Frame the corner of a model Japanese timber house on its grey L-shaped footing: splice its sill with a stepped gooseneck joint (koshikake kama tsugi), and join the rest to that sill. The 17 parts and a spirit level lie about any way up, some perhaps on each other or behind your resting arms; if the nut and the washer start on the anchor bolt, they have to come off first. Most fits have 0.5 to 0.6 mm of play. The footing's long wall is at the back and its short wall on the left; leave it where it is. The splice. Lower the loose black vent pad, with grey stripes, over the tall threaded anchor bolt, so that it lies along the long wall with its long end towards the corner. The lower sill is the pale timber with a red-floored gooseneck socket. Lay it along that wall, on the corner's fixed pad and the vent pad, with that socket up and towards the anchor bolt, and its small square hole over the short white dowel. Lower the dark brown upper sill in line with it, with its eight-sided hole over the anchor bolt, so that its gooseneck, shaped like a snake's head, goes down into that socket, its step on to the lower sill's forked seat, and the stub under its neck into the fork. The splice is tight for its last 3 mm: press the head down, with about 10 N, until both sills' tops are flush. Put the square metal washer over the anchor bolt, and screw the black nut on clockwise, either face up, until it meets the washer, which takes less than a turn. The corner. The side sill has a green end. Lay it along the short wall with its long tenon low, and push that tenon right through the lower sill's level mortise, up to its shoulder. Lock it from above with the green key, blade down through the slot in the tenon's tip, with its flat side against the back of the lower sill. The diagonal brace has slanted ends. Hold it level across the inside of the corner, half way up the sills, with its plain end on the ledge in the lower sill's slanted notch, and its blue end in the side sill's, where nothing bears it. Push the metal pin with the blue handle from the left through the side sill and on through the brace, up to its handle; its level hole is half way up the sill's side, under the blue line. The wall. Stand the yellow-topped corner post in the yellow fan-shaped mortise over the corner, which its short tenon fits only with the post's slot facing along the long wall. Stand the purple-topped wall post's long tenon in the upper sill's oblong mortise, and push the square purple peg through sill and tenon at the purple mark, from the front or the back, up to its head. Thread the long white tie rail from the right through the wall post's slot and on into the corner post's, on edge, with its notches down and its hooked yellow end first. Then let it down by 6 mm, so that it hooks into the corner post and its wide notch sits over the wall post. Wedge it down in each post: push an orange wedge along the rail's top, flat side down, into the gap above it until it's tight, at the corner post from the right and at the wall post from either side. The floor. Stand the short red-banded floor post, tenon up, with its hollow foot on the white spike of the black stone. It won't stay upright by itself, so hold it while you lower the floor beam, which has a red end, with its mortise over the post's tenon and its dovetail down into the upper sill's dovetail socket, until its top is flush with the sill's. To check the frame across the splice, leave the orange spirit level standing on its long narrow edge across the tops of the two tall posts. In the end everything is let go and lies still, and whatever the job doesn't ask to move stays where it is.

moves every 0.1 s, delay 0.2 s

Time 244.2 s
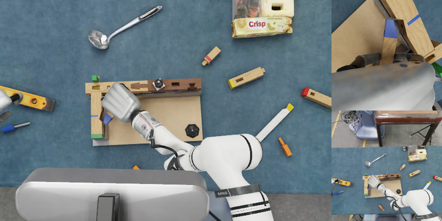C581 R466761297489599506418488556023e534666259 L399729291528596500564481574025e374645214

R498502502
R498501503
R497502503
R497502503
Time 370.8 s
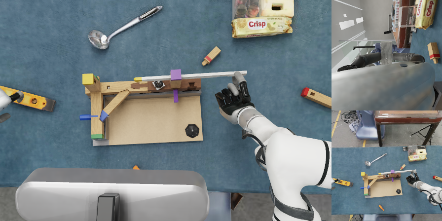C581 R550738316496501600499600499022e555631255 L399729291529596500564481574040e383641232

R494499501
R494499501
R495499501
R495499501
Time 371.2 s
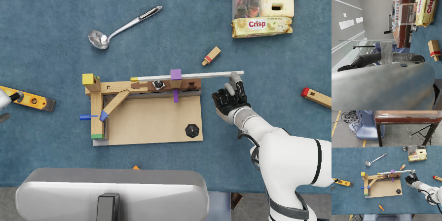C581 R547738316496501600499600499022e552630255 L399729291529596500564481574040e383641232

R495499501
R495499501
R495499501
R494499501
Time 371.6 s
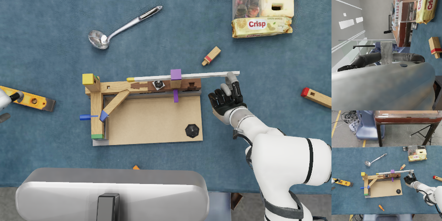C581 R544738315496501600499600499022e549631255 L399729291529596500564481574040e383641232

R495499500
R495499500
R495499501
R495499501
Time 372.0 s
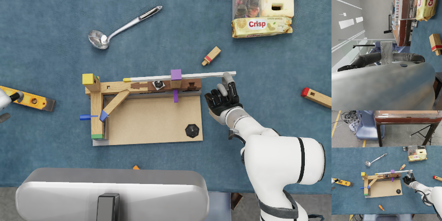C581 R542738315496501600499600499022e547631255 L399729291529596500564481574040e383641232

R495499501
R495499501
R495499501
R496499501
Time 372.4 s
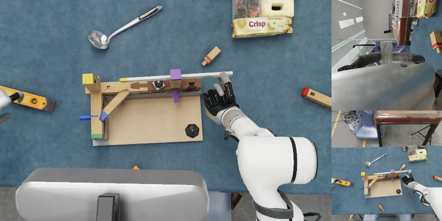C581 R540738315496501600499600499022e544631255 L399729291529596500564481574040e383641232

R495499501
R495499501
R495499501
R495499501
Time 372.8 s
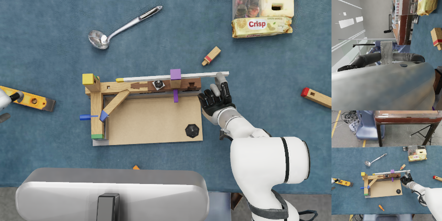C581 R537738315496501600499600499022e542631255 L399729291529596500564481574040e383641232

R496499501
R496499501
R495499501
R495499501
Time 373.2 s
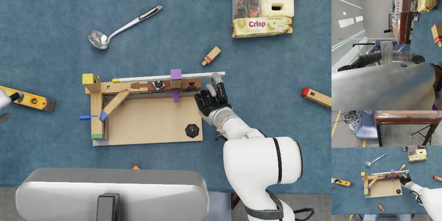C581 R535738315496501600499600499022e539631255 L399729291529596500564481574040e383641232

R495499501
R495499501
R496499501
R496499501
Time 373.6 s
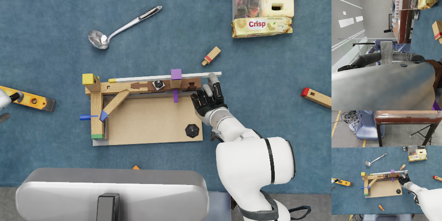C581 R532738315496501600499600499022e536631255 L399729291529596500564481574040e383641232

R495499501
R495499501
R496499501
R495499501
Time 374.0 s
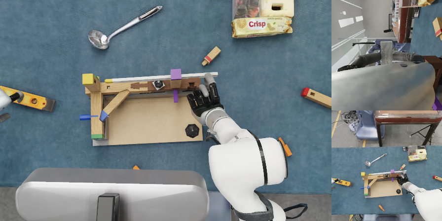C581 R529738315496501600499600499022e533631254 L399729291529596500564481574040e383641232

R495499501
R495499501
R494499501
R496499501
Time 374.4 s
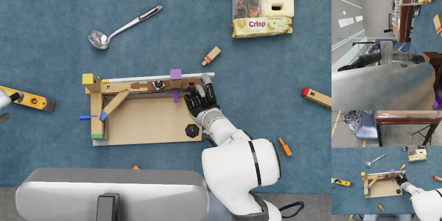C581 R527738314496501600499600499022e531631254 L399729291529596500564481574040e383641232

R497499502
R497499502
R498499502
hold
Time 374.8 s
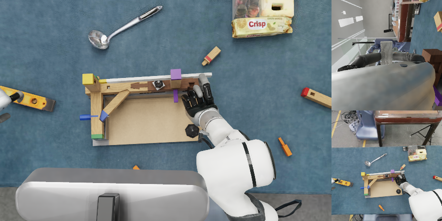C581 R526738314496501600499600499022e529631253 L399729291529596500564481574040e383641232

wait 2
R500499500
hold
R498499500
R497499500
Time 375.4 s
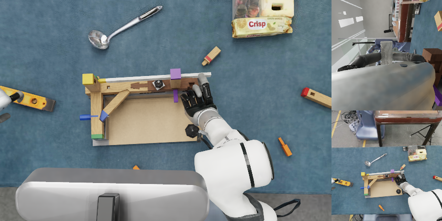C581 R525738314496501600499600499022e529631253 L399729291529596500564481574040e383641232

R495500500
R495500500
R495499501
R495499501
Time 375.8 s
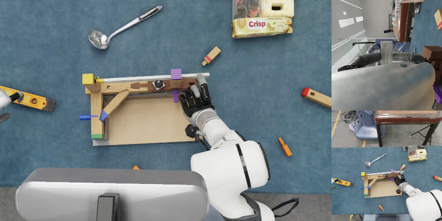C581 R524738314497501600498600499022e527631252 L399729291529596500564481574040e383641232

R494499500
R493500500
R495500500
R495499500
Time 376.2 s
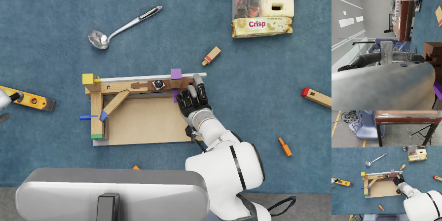C581 R521738314497501600498600499022e525631252 L399729291529596500564481574040e383641232

R494499500
R494500501
R495500501
R495499500
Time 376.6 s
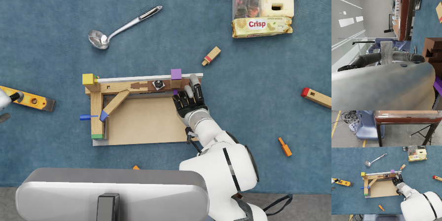C581 R519738314496501600498600499022e523631251 L399729291529596500564481574040e383641232

R496499500
R497499500
hold
hold
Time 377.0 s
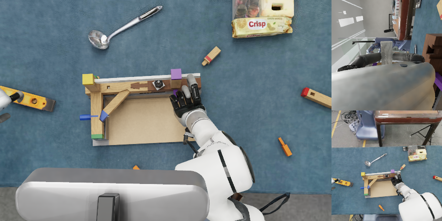C581 R518738314496501600498600499022e522631250 L399729291529596500564481574040e383641232

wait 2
R501500501
hold
R501502500
R500504500
R500505501
R501504501
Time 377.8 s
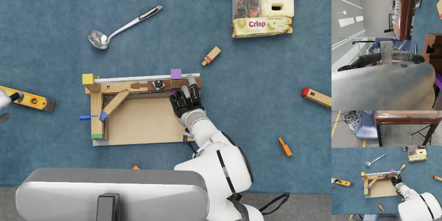C581 R517739314496501600498600499022e521632250 L399729291529596500564481574040e383641232

R501502501
hold
hold
hold
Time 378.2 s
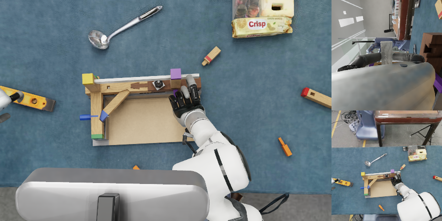C581 R517740314497500600498600499022e521633251 L399729291529596500564481574040e383641232

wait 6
R501501499500500500514
R501501499500500500505
R500500499
hold
hold
hold
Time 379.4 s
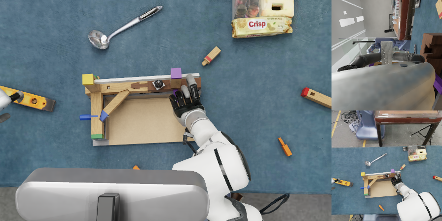C581 R517740314497500600498600500022e521633251 L399729291529596500564481574040e383641232

R500501498500500500515
R500501497500500500515
R500500498500500500509
hold
R500498501
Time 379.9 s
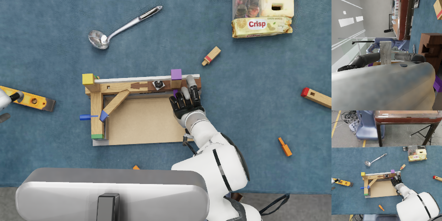C581 R517740313497501600498600499030e520633251 L399729291529596500564481574040e383641232

R500498501
R500498502
R500499502
R500499502
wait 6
R500499497
R500499494
R501500482
R501501473
R505503473500504502500
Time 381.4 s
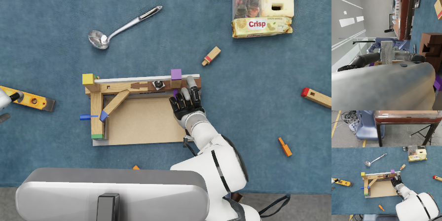C581 R518739312497500600498600500030e519633250 L399729291529596500564481574041e383641232

R508501479500508505500
R511499490501512508500
R512499498501515510500
R514499502501516511500
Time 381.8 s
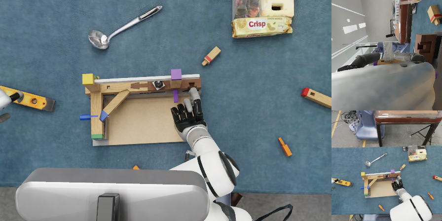C581 R521739304508499600491600502030e516634249 L399729291529596500564481574041e383641232

R514499502501516511500
R513497503502516511500
R513496504502516512500
R514496504502516512500
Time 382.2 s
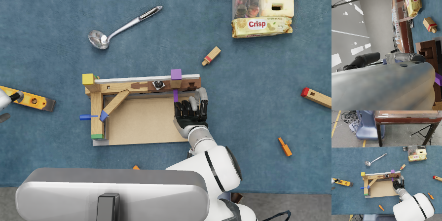C581 R526738305528500596478597507030e518635250 L399729291529596500564481574041e383641232

R514495505502516511500
R513496504502516511500
R513495505503517512500
R513495505503517512500
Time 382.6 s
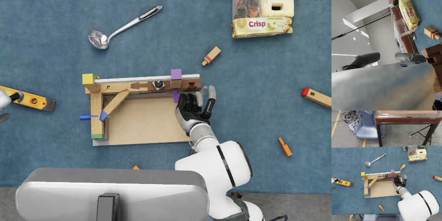C581 R532737306549504587465592515030e522635252 L399729291529596500564481574041e383641232

R513495506503516511500
R512498502502516512500
R511500499502516512500
R511503495503515512500
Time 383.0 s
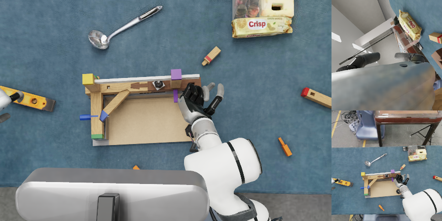C581 R537736308567511574455585527030e526635254 L399729291529596500564481574041e383641232

R511505493503515513500
R511508490502515513500
R510510488502515512500
R509510488502515512500
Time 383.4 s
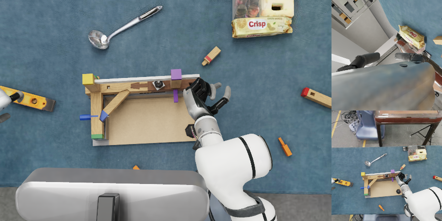C581 R542737306579522558448574542030e530637256 L399729291529596500564481574041e383641232

R509511487502515512500
R510510488502515512500
R510510488501514512500
R510509488501514512500
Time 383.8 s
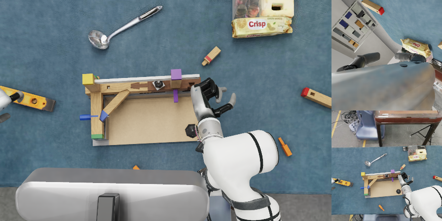C581 R546740303584536540446563557030e534641258 L399729291529596500564481574041e383641232

R510508488502515512500
R510508489503515512500
R510509489502515512500
R509511487501515512500
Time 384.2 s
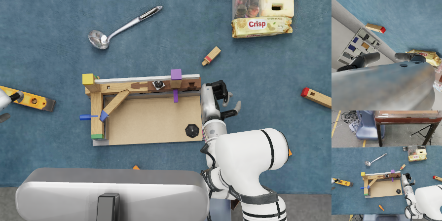C581 R551744298583552522450549572030e540645260 L399729291529596500564481574041e383641232

R509510487502515511500
R509510488503516511500
R508511487502516511500
R508511487503515511500
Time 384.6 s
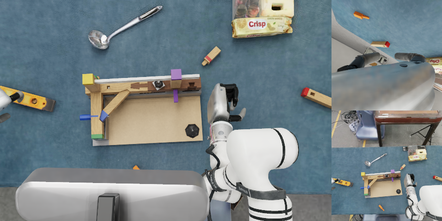C581 R555747294577563508459540582031e545648260 L399729291529596500564481574041e383641232

R508511487503515512500
R508511487502515511500
R508510488502516511500
R509509489503516511500
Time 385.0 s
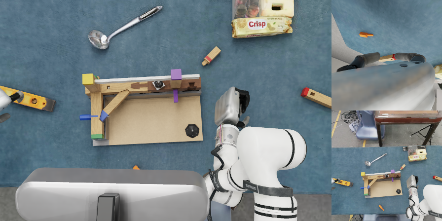C581 R559751290565576495472530591031e550653261 L399729291529596500564481574041e383641232

R509510488503516511500
R510509489504515511500
R510509489505515511500
R510508490506515510500
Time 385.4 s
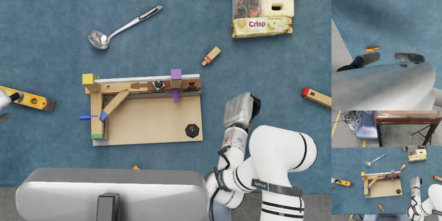C581 R563755286549586485490523597031e556657260 L399729291529596500564481574041e383641232

R510508489506515509500
R510508490507515508500
R510508490507516508500
R510509490507516509500
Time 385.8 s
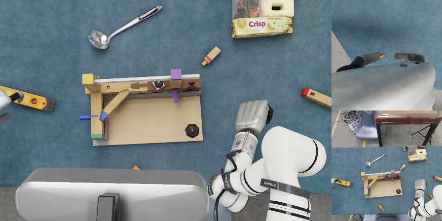C581 R568758282531594485512512599031e563663258 L399729291529596500564481574041e383641232

R511509490507516509500
R510508490507515509500
R509508491507515509500
R511508490507515509500
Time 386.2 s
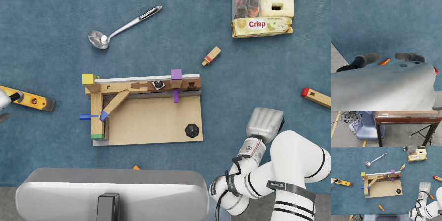C581 R573761279515598490534504594031e569669255 L399729291529596500564481574041e383641232

R513508489508515510500
R516508487509514510500
R517508486509514509500
R517508486508512508500e514511487
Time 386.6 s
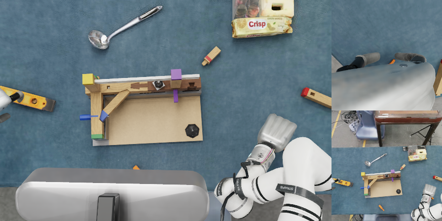C581 R578763276502600500551499586031e575673251 L399729291529596500564481574041e383641232

R513507488507510507500
R511506490505508505500
R505504494502504503500
R503504495502503503500
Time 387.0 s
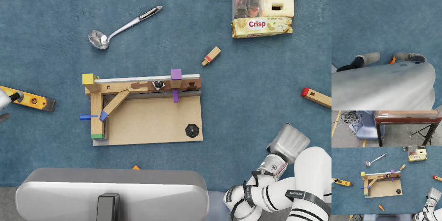C581 R585765271491599512565496576031e581677246 L399729291529596500564481574041e383641232

R503503496503504504500
R506504494503505503500
R505503496503504503500
R505503495503504503500
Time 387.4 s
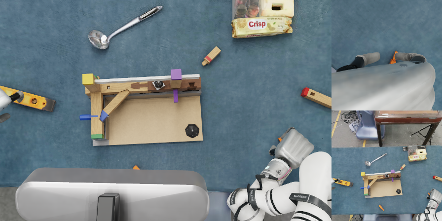C581 R588766269487598518571496570031e584679243 L399729291529596500564481574041e383641232

R505503495502504503500
R503502497501503502500
hold
hold
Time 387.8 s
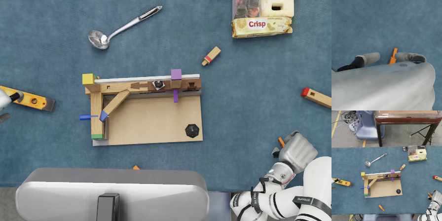C581 R589767268485597521574496567031e586680241 L399729291529596500564481574041e383641232

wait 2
R509503495505506504500
R515505491508510507500
R514504490505508505500
R510503494504506504500
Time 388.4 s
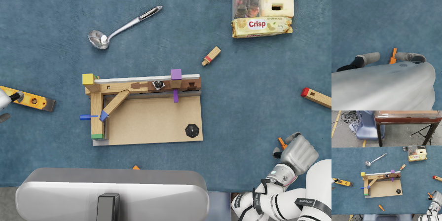C581 R591768267482594528578497562031e588680239 L399729291529596500564481574041e383641232

R510503494505507504500
R510503494504507504500
R508503495503505504500
R506502497503504503500
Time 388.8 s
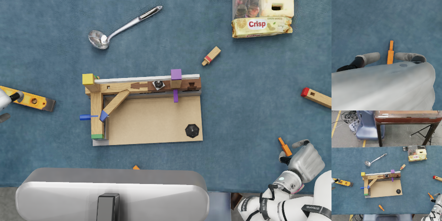C581 R596770264479591537585499552031e592682234 L399729291529596500564481574041e383641232

R506501496503504502500
R505502496503504502500
R504502497502503502500
R502502498502502502500
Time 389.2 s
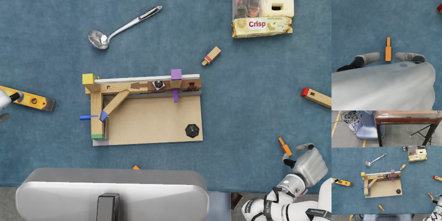C581 R598770263478588541588500548031e594682231 L399729291529596500564481574041e383641232

R501501499
R502500499
hold
hold
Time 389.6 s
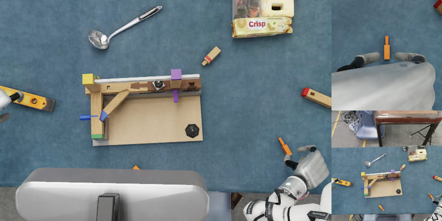C581 R599771262477587544589500545031e595683229 L399729291529596500564481574041e383641232

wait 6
R499510500
R499517501
R496519499
R495515500
R495513500
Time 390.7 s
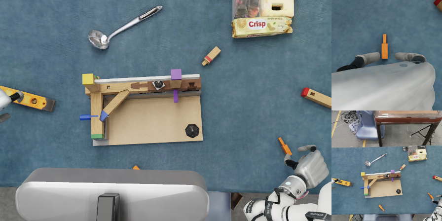C581 R600775262478587545589500545031e594685229 L399729291529596500564481574041e383641232

R494512500
R495511500
R495511500
R495509500
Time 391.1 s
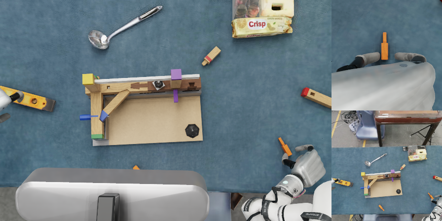C581 R600778263478587545589500545031e593687229 L399729291529596500564481574041e383641232

R495508500499500501486
R495507501499500501486
R495506500500500501485
R494504500500500501493
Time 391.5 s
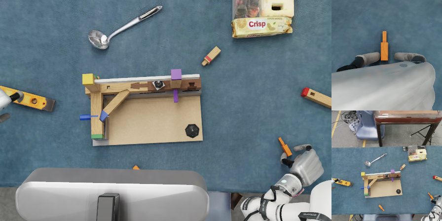C581 R600780263478587544589500545026e592689228 L399729291529596500564481574041e383641232

R495503500500500501486
R495503499499500501489
R495503499499500501491
R495503499500500501491
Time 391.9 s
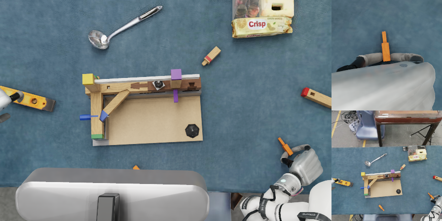C581 R600781264478587545589500545014e591689228 L399729291529596500564481574041e383641232

R496503499500499501491
R496503499
R496503499
R496503499
